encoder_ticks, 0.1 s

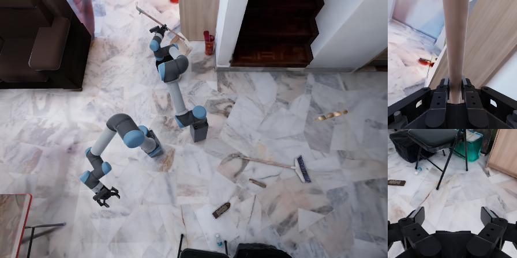R joints -253 -84 122 -124 -40 -95, 440 -579 625, 72 27 -64, 35 -94 0, 85. L joints 2 -46 76 -196 -125 -23, -855 228 762, -82 54 -20, 39 77 50, 16. Camera 603 -21 2149, -30 11 -95, 34 94 0
-825,1089,3433,636,1592,971,85,2073,1525,2914,-186,631,1789,16

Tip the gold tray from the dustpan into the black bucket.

-825,1089,3433,636,1592,971,85,2084,1534,2911,-201,617,1777,0
